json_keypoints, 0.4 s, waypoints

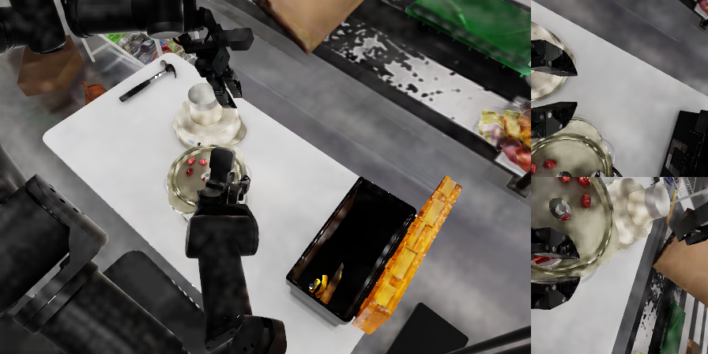R 423 -137 169, 69 34 -64, 44 -90 0, 24. L 567 3 260, 14 -31 -94, -92 -40 0, 36. Camera 68 -534 1024, 40 34 -85, 65 -76 0
{"right": {"points": [340.3, -177.6, 246.0, 412.8, -116.8, 168.9, 432.6, -156.6, 168.9]}, "left": {"points": [549.7, 40.5, 372.5, 541.2, -8.5, 259.8, 592.4, 14.0, 260.0]}}

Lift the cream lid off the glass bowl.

{"right": {"points": [339.2, -177.8, 243.6, 417.1, -127.9, 166.5, 426.0, -145.8, 166.5]}, "left": {"points": [549.8, 40.5, 372.5, 541.2, -8.4, 259.8, 592.5, 14.1, 260.0]}}
